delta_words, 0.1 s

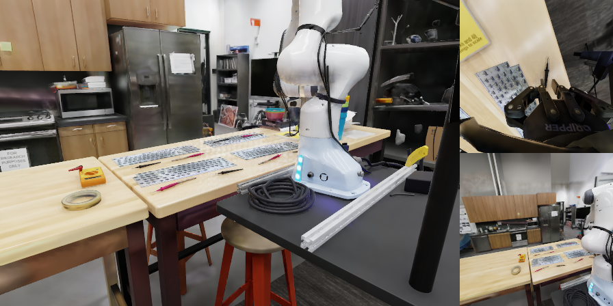R 343 322 1197, 0 100 0, 23 0 -97, 26. Camera 358, 0 29 96, 100 1 0

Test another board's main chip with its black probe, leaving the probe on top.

R right 1 down 10 near 1 tipaway 0 open 1
